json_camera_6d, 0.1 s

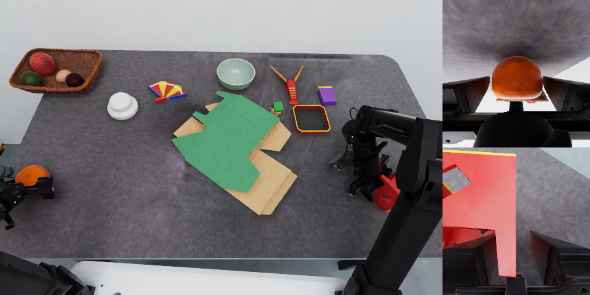R 431 134 740, 39 82 41, -77 54 -35, 35. L -517 91 728, -8 -31 95, -100 6 -6, 87. Camera 717, 3 -53 -85
{"right": {"position": [0.431, 0.134, 0.740], "rotation": [0.506, 0.180, -0.843, -0.768, 0.539, -0.346], "gripper": 0.035}, "left": {"position": [-0.517, 0.091, 0.728], "rotation": [0.037, 0.949, 0.313, -0.996, 0.059, -0.063], "gripper": 0.087}}

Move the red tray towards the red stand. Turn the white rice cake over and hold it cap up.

{"right": {"position": [0.432, 0.134, 0.737], "rotation": [0.507, 0.179, -0.843, -0.768, 0.538, -0.347], "gripper": 0.036}, "left": {"position": [-0.518, 0.091, 0.728], "rotation": [0.036, 0.949, 0.313, -0.996, 0.059, -0.063], "gripper": 0.088}}
